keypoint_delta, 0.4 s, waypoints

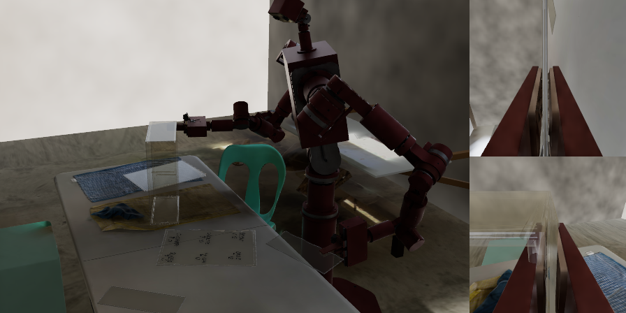R -253 648 2106, -100 1 -8, -8 0 100, 3. L 274 860 1504, -90 14 -41, 11 99 10, 2. Base. Head 22 60. Camera 951, 0 34 94, 100 0 0

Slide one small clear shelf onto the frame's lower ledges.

R500500500499500504500500495 L481466501499497500500506501 B500500500 E500500
